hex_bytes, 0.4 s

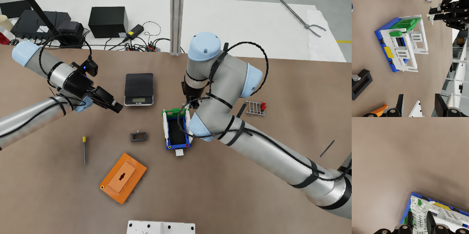R 80 576 313, 1 100 -1, 47 -1 -88, 21. L -198 513 254, 80 50 -34, 46 -86 -20, 44. Camera 725, 3 92 40, 100 -3 0

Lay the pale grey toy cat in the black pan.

592A1583D8197E9AE9FFF8008008008008008007F5
